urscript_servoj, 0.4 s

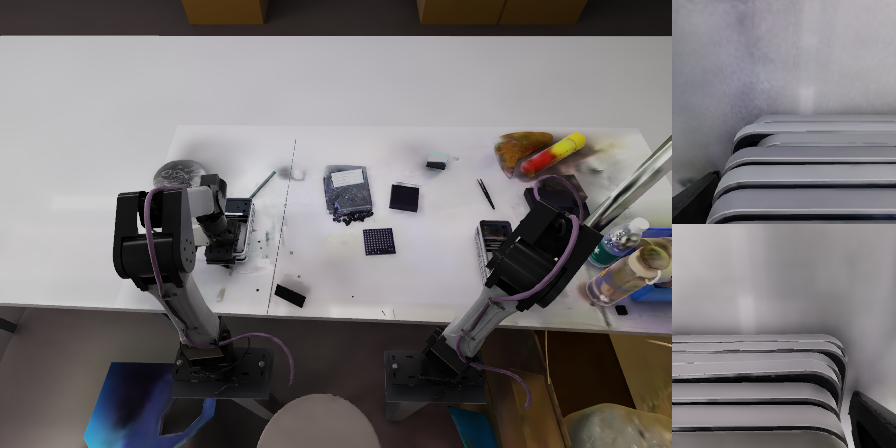R joints -43 103 54 -41 0 47, 208 -422 15, -1 1 -100, -100 0 1, 62. L joints 7 102 52 -40 0 -83, 278 264 15, 1 0 -100, 100 0 1, 63. Camera -172 -29 879, 53 2 -84, 2 -100 -1
servoj([-0.7450, 1.8045, 0.9426, -0.7199, 0.0009, 0.8261]) # right
rq_move(77) # right
servoj([0.1214, 1.7742, 0.9102, -0.6936, 0.0058, -1.4482]) # left
rq_move(77) # left

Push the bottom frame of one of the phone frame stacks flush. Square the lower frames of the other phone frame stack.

servoj([-0.7466, 1.8087, 0.9332, -0.7051, 0.0002, 0.8244]) # right
rq_move(122) # right
servoj([0.1195, 1.7735, 0.8903, -0.6885, 0.0035, -1.4500]) # left
rq_move(122) # left
